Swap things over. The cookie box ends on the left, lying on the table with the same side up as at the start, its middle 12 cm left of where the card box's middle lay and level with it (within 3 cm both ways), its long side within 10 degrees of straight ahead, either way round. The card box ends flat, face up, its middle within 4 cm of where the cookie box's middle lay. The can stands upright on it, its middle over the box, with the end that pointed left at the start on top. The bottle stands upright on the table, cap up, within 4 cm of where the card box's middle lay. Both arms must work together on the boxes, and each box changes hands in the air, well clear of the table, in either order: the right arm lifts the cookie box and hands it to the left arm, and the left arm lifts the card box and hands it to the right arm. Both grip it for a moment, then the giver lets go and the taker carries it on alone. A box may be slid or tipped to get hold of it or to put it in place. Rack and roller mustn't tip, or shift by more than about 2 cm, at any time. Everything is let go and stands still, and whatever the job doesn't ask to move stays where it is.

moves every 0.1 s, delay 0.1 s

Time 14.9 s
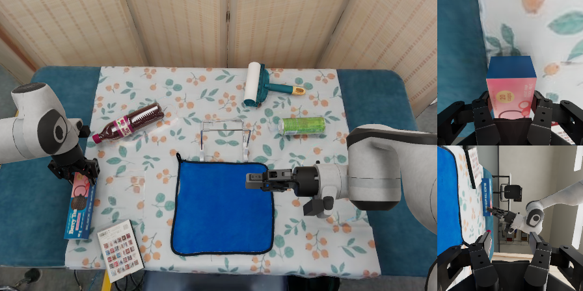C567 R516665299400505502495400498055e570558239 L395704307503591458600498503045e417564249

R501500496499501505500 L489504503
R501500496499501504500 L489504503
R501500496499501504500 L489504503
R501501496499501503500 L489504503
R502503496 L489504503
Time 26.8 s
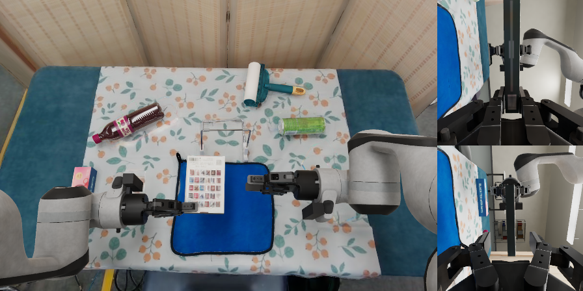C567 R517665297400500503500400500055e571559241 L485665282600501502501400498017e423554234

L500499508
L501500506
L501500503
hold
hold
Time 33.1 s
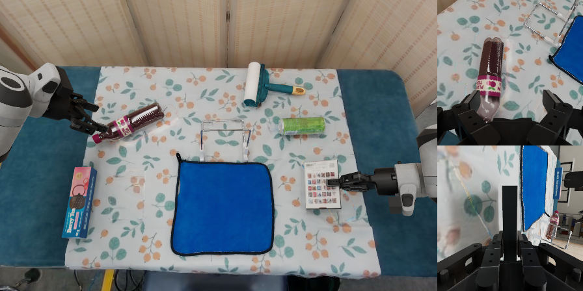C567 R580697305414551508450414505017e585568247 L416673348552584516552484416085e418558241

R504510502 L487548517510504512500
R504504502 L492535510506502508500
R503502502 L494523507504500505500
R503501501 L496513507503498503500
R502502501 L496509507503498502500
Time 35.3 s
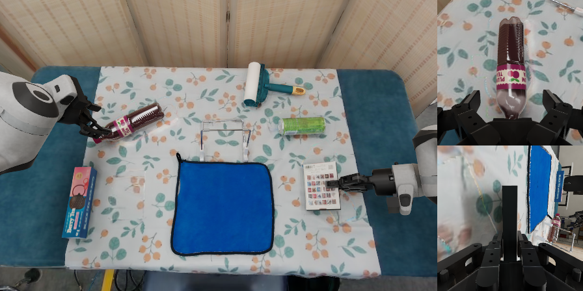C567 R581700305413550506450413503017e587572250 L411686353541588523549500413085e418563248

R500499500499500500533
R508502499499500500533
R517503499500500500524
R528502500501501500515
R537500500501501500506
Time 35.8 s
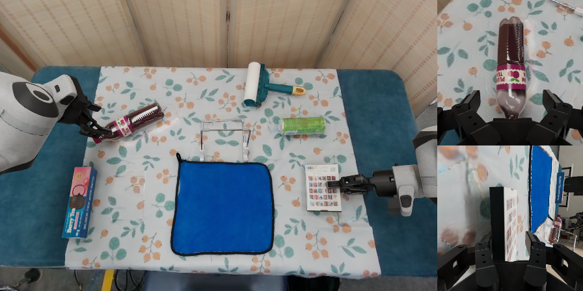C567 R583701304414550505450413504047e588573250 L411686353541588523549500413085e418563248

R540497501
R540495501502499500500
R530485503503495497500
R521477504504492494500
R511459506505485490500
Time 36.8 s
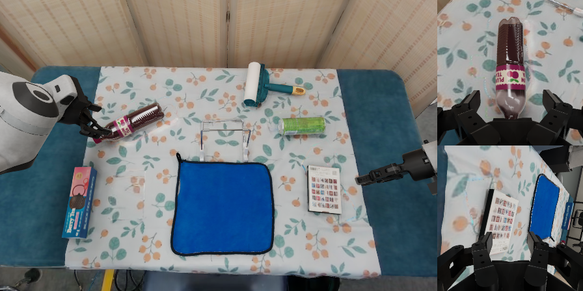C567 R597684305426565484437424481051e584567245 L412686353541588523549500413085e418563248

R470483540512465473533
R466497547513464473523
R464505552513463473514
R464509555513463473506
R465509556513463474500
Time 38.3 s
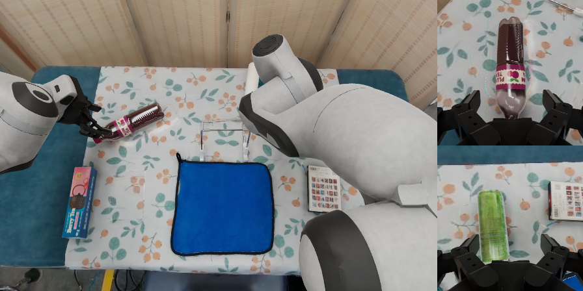C567 R560686351544590493496495400085e547568253 L411686353541588523549500413085e417563248

R493500520505493498500
R496498515504497500500
R496497512504498501500
R494498511504498502500
R492498511504498502500
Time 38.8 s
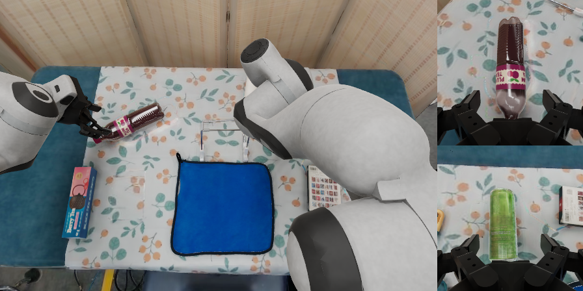C567 R559687355549587498502497400085e544570255 L411686353541588523549500413085e417563248

R493499508503498502500
R495499505
R497500502
hold
hold
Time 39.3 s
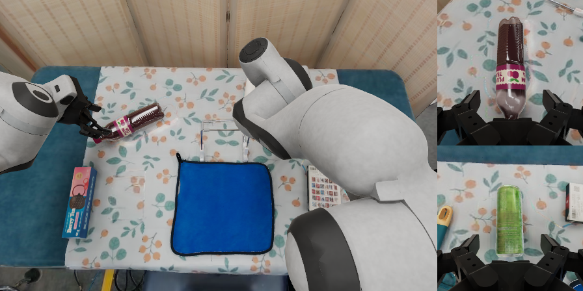C567 R557686357547588502504500400085e544570255 L411686353541588523549500413085e417563248

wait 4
R506513499 L505512504
R512525499501500500500 L511525509501500500500
R518536500 L516536512
R522542499 L518543515
R521541500 L517542516503499501500
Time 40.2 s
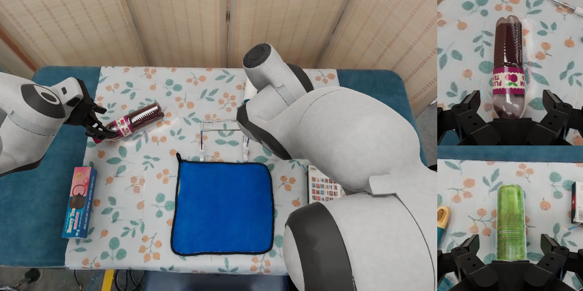C567 R560692358547588502504500400085e544572257 L415691354543588521549498413085e417566251

R520537501 L515539516503500502500
R517530502 L512533515503500502500
R515524503500500499500 L509528514504500502500
R510514504 L505518512504500502500
R506506505 L501511509504500502500
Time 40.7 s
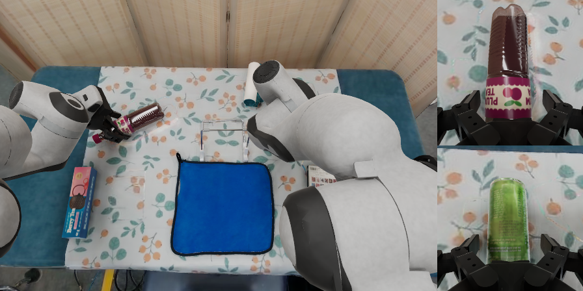C567 R566705357547589501504499400085e545578262 L421704357543588521549496413085e416573258

R504501505501500499460 L498505507504500503460
R503499505501500499460 L498502506504500503460
R502500503501500499460 L498501505504501503460
R502501501501500499460 L499501504503501502460
R500502500501501500460 L499502502503501502460
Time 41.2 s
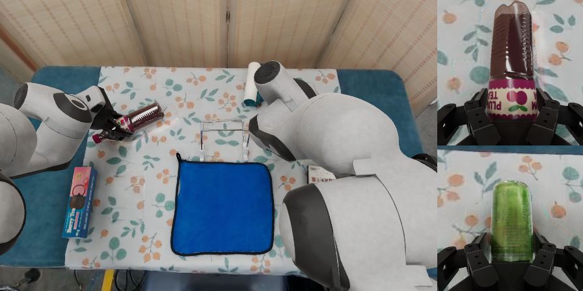C567 R568706358548588502505500400059e545580263 L421706359543588522549498413061e416575260

R499503499500501500460 L499502501502500502460
R498489498500501502460 L498489500500500503460
R498476498500500504460 L498475497498500504460
R498456494499500509490 L497454491495500508490
R498437490499500513490 L497433486492499512490
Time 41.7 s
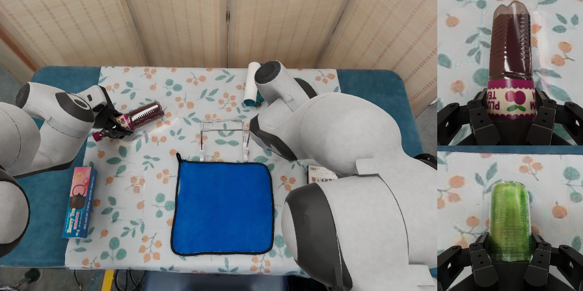C567 R568705359547588502504501400054e547578262 L421705360540589524548501413058e419573259

R500429476499499521490 L498425469488498519490
R502428461498499528490 L499424451484498524490
R505440441497498536490 L499437430480497531490
R506452429498497542490 L498450417477496536490
R507463423500497546490 L495460409476495539490
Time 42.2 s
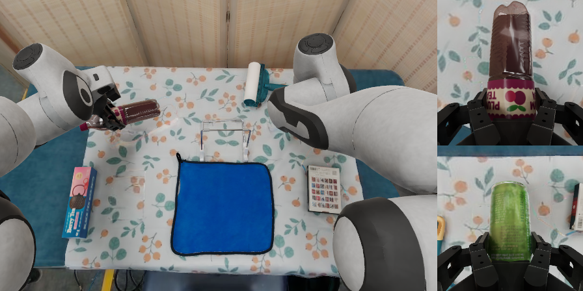C567 R569688354518598500501500400054e557567252 L421685353513599509546502411058e429562249

R506469422502497547490 L493466408477495541490
R504473422503497547490 L489467410478494543490
R500473423503497547490 L485466412479495544490
R497471427503497548490 L483464415479495545490
R495469431504497548490 L481462418480495546490
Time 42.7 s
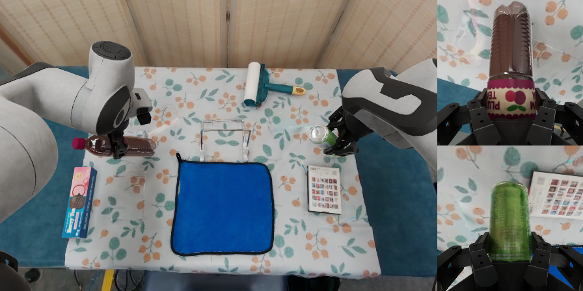C567 R577682330460592498499497400054e572557238 L424676324465591478547496412058e439555237

R494471437505498547490 L480464424482496544490
R495473442506498546490 L481465430484497543490
R494487456506499538490 L481480446488498536490
R493500470506499531490 L481494461491498530490
R490511485505499521490 L481506478496498521490
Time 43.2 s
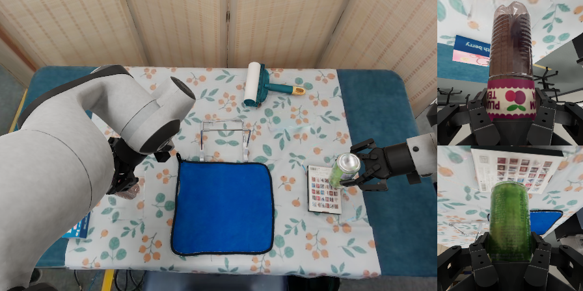C567 R581677307420560497500496400054e583558234 L425670298432560458550495413058e446555236

R487515496505498514490 L481511488498498516490
R488506504505498509490 L481503495500498512490
R490495507505499507490 L483494499501499510490
R492487508505499505490 L485487502503500508490
R492484507505499505490 L487484504504500507490
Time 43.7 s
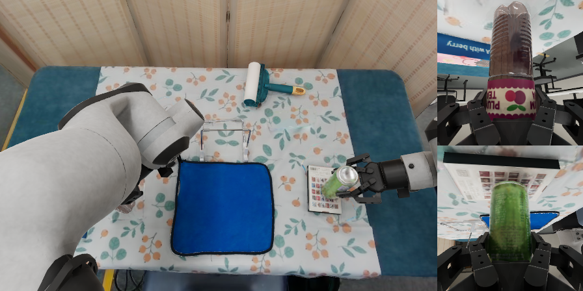C567 R580686303414550497501496400054e590564238 L424677293427550453551494414058e450559241

R492483506505499504490 L487483504504500507490
R491484505505499505490 L487483504503500507490
R492486503504499504490 L489484502502499506490
R495489500503500502490 L492487499501499504490
R498493498 L495491498
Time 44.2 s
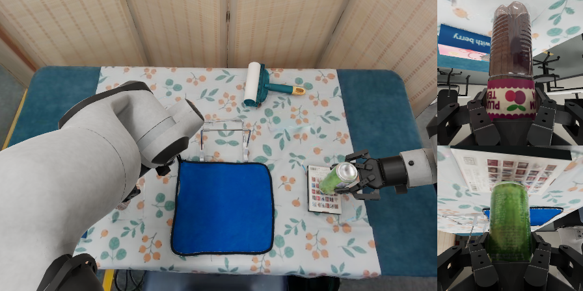C567 R578683305412547498502499400054e590564239 L422675294424548455550499414058e450559241

R500495497 L498495498
R500497496 L499498497
R499499496 L500501497
R498501497 L501502498
R498502498 L501502498
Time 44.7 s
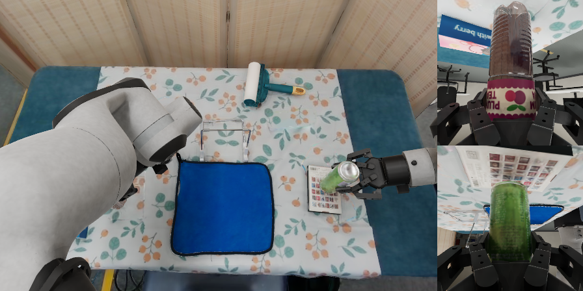C567 R578681305412547499502501400054e589563238 L420672294424547455551500414058e449559240

R498502499 L500502498
L499502498
L499501499
R501501501
R501501502
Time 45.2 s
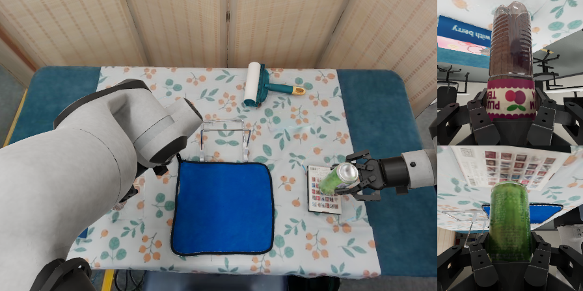C567 R578681304412547499502500400054e589563238 L421673294424546455551500414058e450559240

R501501501
R501502501
R501502501
R501502501
hold
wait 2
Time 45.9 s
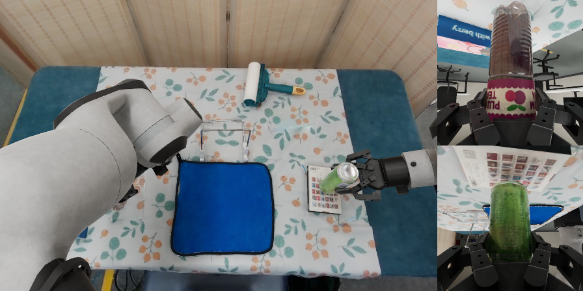C567 R578681304412547499501500400054e589563238 L420673294424546455551500414058e449559240

hold
R499506500 L500506500
R499512500499500500490 L500511499501500499490
R499516501 L500514499
R500518501 L500517499
R500519502 L500518499
R501518502 L500518500
R501514503 L500515501
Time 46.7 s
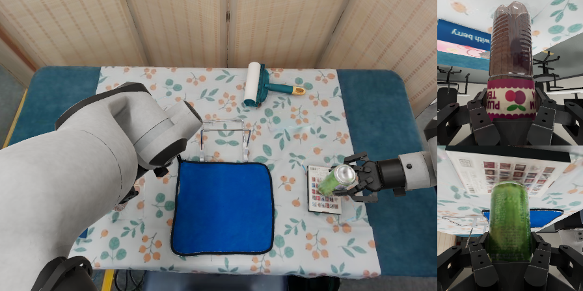C567 R578685304413548499501500400054e589564239 L421675293424547455551500414058e450559241

R501510503 L500512501
R502507504500499502531 L500509501501499500526
R502505504500499502531 L501508502501499500526
R503504505500499501531 L501507502501499500526
R503504504500499501524 L501507502501499500521
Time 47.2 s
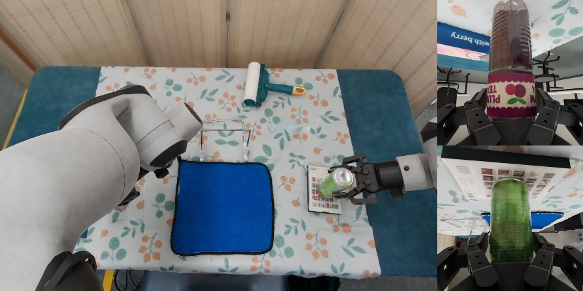C567 R577687303412548499501499400066e590565240 L420677293424547455551501414068e450560242

R502505503500499502515 L501507502500500499512
R501505502499499502506 L501507502
R508500501 L507501505
R515494500 L514495508
R527486499 L525486514
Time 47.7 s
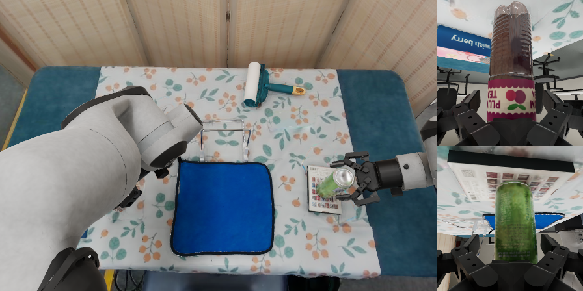C567 R578688305412547499501500400085e591566241 L421678294424548456551501414085e451560243

R538480496 L533479517
R547475494 L541473518
R552473493 L545470519498498501500
R546477493 L541473516497498501500
R537481494497500499500 L534478513496498500500
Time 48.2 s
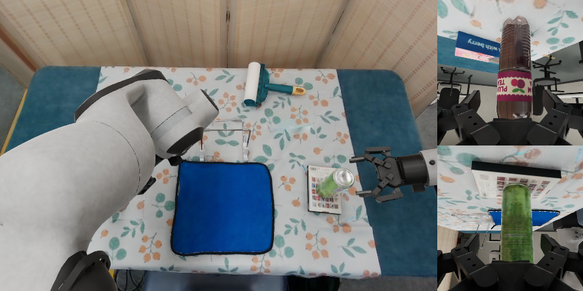C567 R591681306412547500501502400085e594567240 L431672301424549458550504414085e453561243

R522489495496499499500 L522486506495498500500
R511495495496499500500 L512491501495498500500
R504498495495499500500 L506494497495498500500
R502499494495499500500 L504495495495498500500
R503499494495499499500 L504494495495498500500
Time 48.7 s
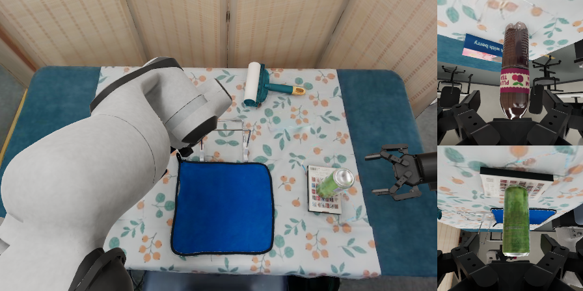C567 R598677306411546500501503400085e596568239 L437669305424549458550504414085e455563245

R503498494496499499500 L504494495496499499500
R503497496497500499500 L504494497497499499500
R502497497 L503496498
R501498498 L501497499
R500498498
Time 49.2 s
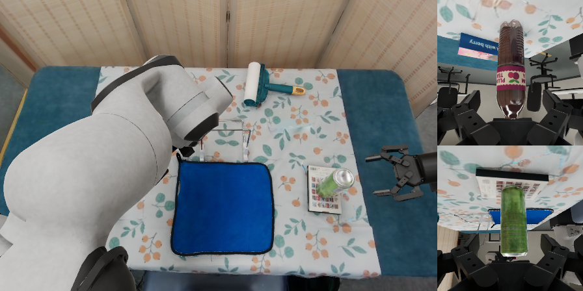C567 R599677305412547498502499400085e596569239 L439667304425548455551501414085e456563245

R500498498
R500498499
hold
hold
hold
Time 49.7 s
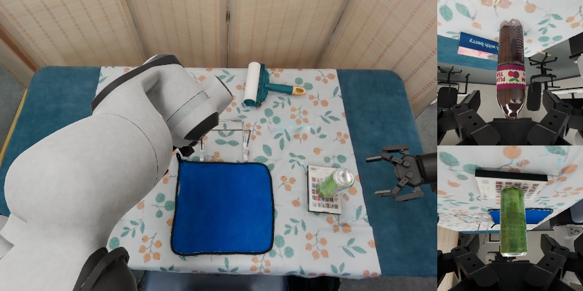C567 R599677305412547498502499400085e596568239 L438667304425548455552501414085e456563245

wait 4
R498501499
R498501499
R498501499
hold
hold
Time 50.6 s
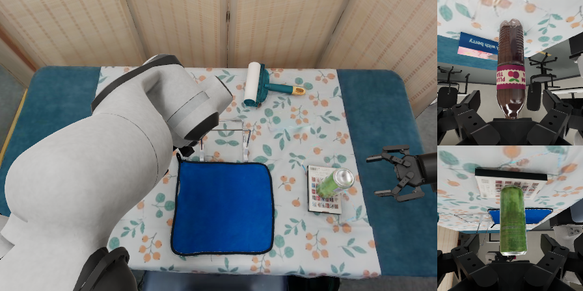C567 R599677305412547498502499400085e596568239 L438667304425548455552500414085e456563245

hold
hold
hold
hold
hold
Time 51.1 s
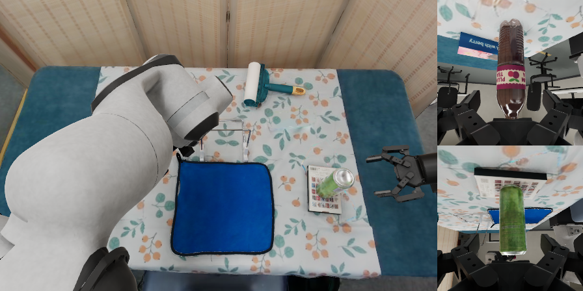C567 R599677305412547498502499400085e596568239 L438667304425548455552500414085e456563245

hold
hold
hold
hold
hold
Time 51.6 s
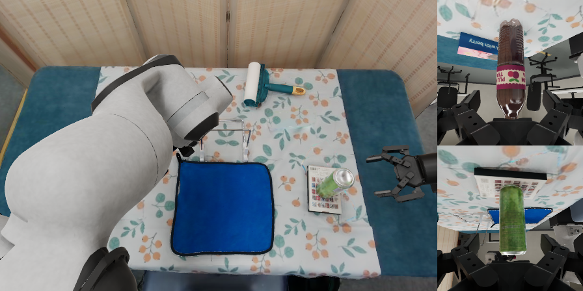C567 R599677305412547498502499400085e596568239 L438667304425548455552500414085e456563245

hold
hold
hold
hold
hold
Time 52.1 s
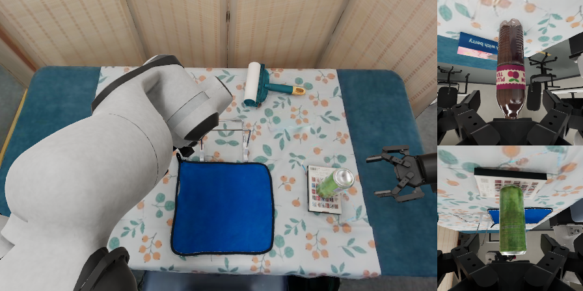C567 R599677305412547498502499400085e596568239 L438667304425548455552500414085e456563245

done
